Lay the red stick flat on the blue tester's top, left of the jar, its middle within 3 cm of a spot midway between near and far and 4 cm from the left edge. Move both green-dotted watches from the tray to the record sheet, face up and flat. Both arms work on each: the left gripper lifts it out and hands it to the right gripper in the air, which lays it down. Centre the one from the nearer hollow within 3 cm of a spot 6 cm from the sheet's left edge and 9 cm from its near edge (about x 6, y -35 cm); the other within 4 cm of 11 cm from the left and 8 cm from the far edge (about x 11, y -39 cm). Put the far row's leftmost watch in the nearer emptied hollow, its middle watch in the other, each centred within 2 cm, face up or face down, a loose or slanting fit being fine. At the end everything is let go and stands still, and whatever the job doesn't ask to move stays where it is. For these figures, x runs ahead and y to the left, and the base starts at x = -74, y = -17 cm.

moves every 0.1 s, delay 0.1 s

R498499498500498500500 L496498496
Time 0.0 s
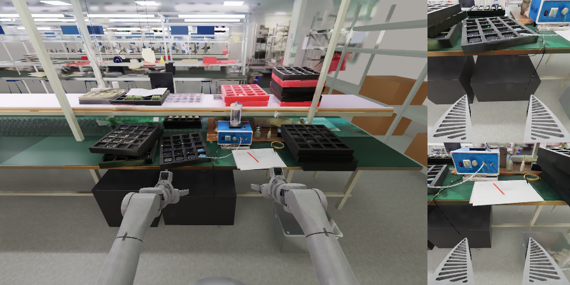C530 R564656407501563578600499499119e553600259 L452661403501566575600500498119e439601257 E500530

R497498495501496500500 L493495492500498500500
R496499492501495501500 L491494489
R496500494501496501500 L494497492
R498498495501496500500 L492497492500498500500
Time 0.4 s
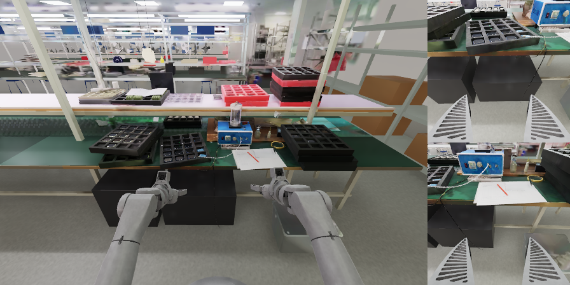C530 R563655405497562578600500505119e556601257 L449658400500565576600501500119e439601254 E500530

R497498494501495500500 L492495490
R496498493501495500500 L491495488499498500500
R495498493501495501500 L491495489
R494497493501495501500 L491495489500498500500
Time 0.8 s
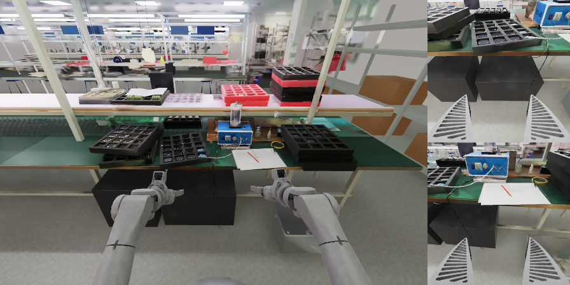C530 R561654403491561579599500511119e560602254 L446656397498565576600501502119e439602251 E500530

R497498493501496500500 L492495490
R497498493501496500500 L492496489499498499500
R496498493501495501500 L491495489499498499500
R496497493501495501500 L492494489500498500500
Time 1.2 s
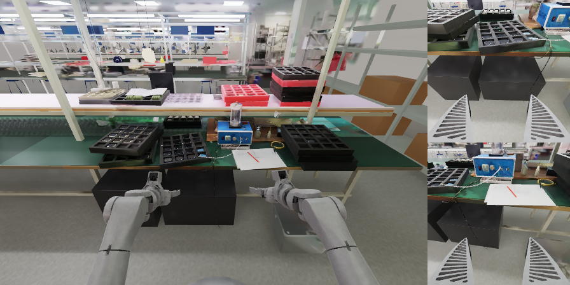C530 R560653401486560579599501517119e563602252 L443653394496565576600500504119e438602248 E500530

R499497494501495500500 L492495489
R498497494502495500500 L490495489500498500500
R498497493502495500500 L491495489499497500500
R498498492501495501500 L492495489
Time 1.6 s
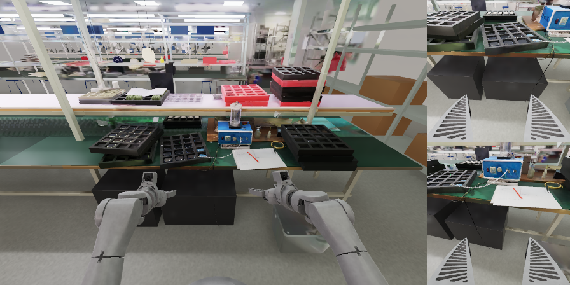C530 R558651398479558579597501525119e567603249 L439650389494565576600501507119e438602245 E500530

R499498494501496500500 L492496491
R499497495501496500500 L492496490500498500500
R497497494501495501500 L493495489
R498497494501495501500 L491494489500498499500
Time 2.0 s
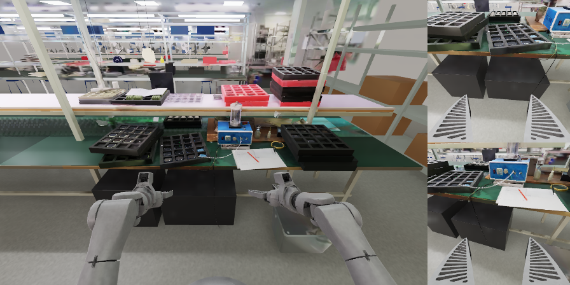C530 R556650396473557578595502531119e571603247 L435647386492565576600501510119e438602242 E500530

R498497493501496500500 L491494489500498499500
R497497493501496500500 L493495489500498500500
R497497493501495500500 L493495489
R498497493502495501500 L491495489499498500500
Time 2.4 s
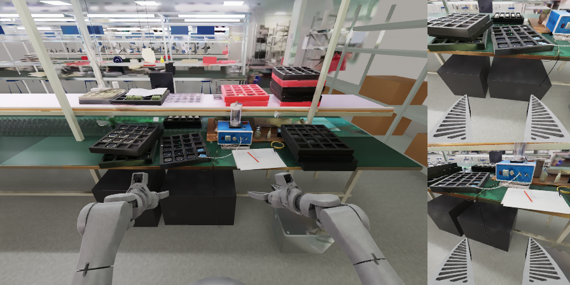C530 R555649393468556577593502537119e574602245 L432645382490564576599500512119e439602239 E500530

R498497494502496501500 L492495490
R498499493501496500500 L492495490500498500500
R497498493501495500500 L492495489
R497497494501495500500 L492495489499498499500
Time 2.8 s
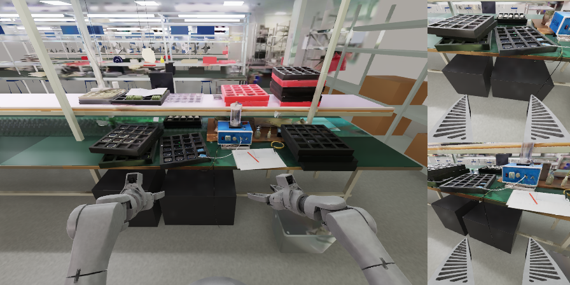C530 R553648391463554576590501543119e577602243 L428642378488564576599501515119e438602237 E500530

R498497494501495501500 L492494489499498499500
R498498493501495501500 L493493490
R498498493501495500500 L493494490500498500500
R498498493501495500500 L492494489
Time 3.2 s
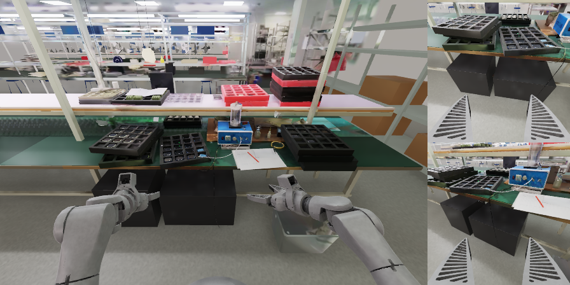C530 R552647389457553574587502549119e580601242 L425639375487565575599500517119e438602235 E500530

R499498494501496500500 L492495490500498500500
R499498493501496501500 L492495490
R497498493501495501500 L492495489500498499500
R498499493501495500500 L492495489
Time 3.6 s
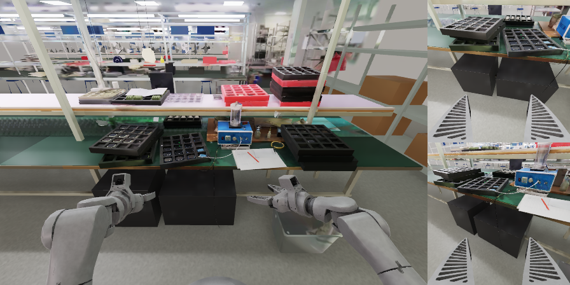C530 R550645386452551571583501556119e583601241 L421636371484564575598500520119e439602232 E500530

R498498493501495500500 L493495490499498500500
R498498493501496501500 L493494490
R498498493501496501500 L491493489500498500500
R497498493501495500500 L490493489
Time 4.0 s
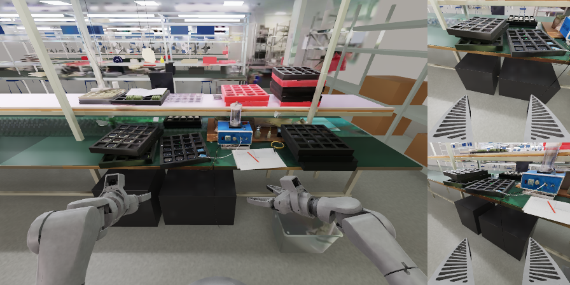C530 R548644383447549569579501561119e586600241 L417633367482564574597500523119e439602230 E500530

R498498494501496500500 L494496491500498499500
R498498494501496501500 L495496491
R498498494501496501500 L494496491
R499498495501496500500 L492496491498498500500
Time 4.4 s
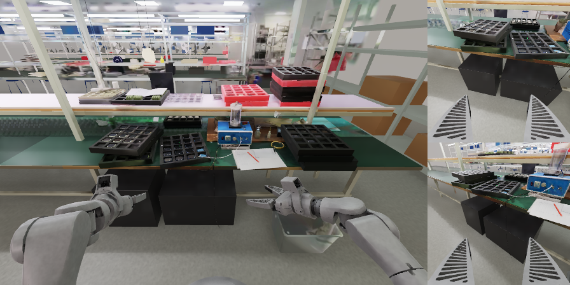C530 R547643381442548566575501566119e588599240 L415631364482563575597499524119e438601227 E500530

R499498495500496500500 L492496491
R499498496500497500500 L494496492
R499497498501497500500 L493496492497498500500e458488493
R499496498501497501500 L490496493497498501500e466490496
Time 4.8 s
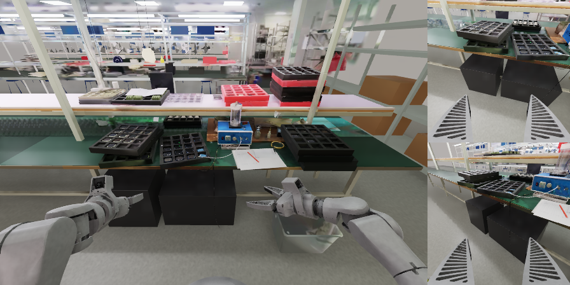C530 R546643379439548563573501569119e589599240 L414629362481563575597498526119e434600224 E500530

R499496498 L489497492498498502500e477492496
R500496499501498500500 L489498493
R499497499 L496499496
R500498499 L497497498
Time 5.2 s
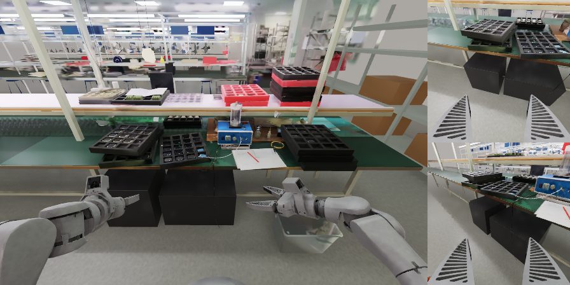C530 R546642378437547562570501571119e590598241 L411628359479565573596500528119e425597222 E500530

R499497499501498501500 L498496498
R499497498 L498497497500499499500e488495496
R500498499501499500500 L497499496e486493495
R499497499501498500500 L492499496
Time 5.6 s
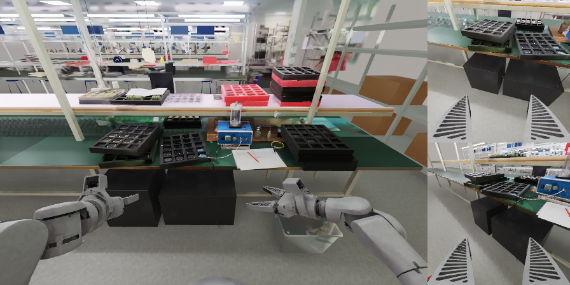C530 R545642377436547561569501572119e591598241 L410627358479564574596499528119e424596221 E500530

R499497498 L495498496
R500498499501498500500 L496497497
R499497499 L497498496e487493495
R499497499501498500500 L498499496500499500500e483490494
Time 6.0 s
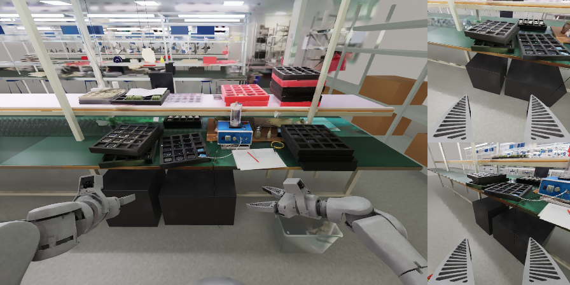C530 R545642376434546560567500574119e591598241 L409626357479564574596498528119e421595220 E500530

R498497498 L493499496
R499498500 L497500497
R499498500 L498500499
R499498500 Le492495499
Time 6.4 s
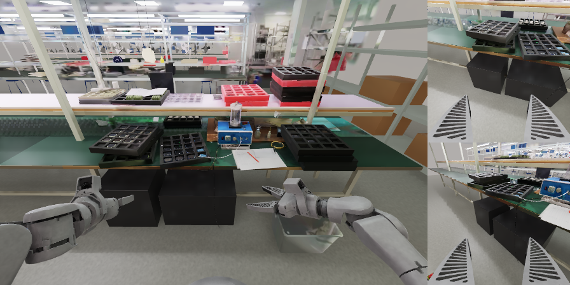C530 R544641376434546559566500575119e592598241 L408626356478564573596499530119e418593218 E500530

R499498500 Le492496500
hold
hold
hold
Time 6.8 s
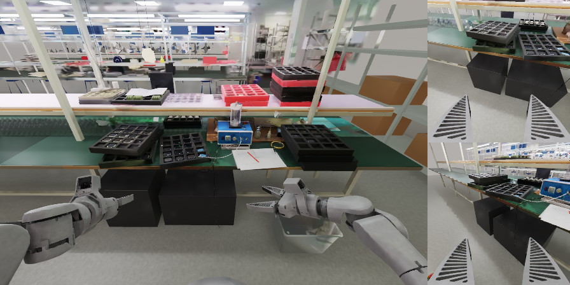C530 R544641376433546559566500575119e592598241 L407626356477564573595499530119e416592218 E500530

hold
B505501497
B509503495
B514504492
B518506492
B519507491
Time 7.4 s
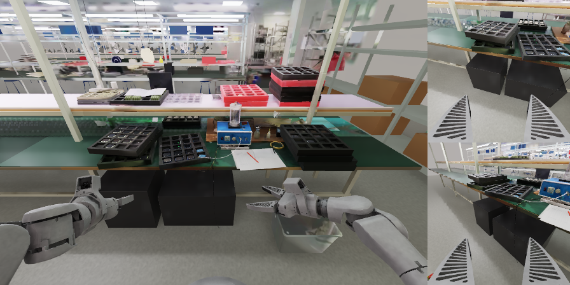C530 R543644383434546559566500575119e590601248 L407629364478564573596499529119e415596225 E500530

B520508491
B520508491
B520508491
B520508491
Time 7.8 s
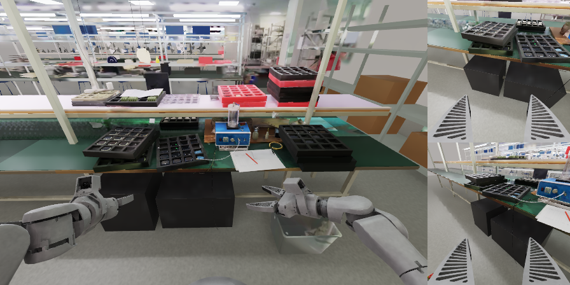C530 R543642382434546559566500575119e590599247 L406627363478564573596499529119e414593225 E500530

B520508491
B520508491
B520508491
B521508491
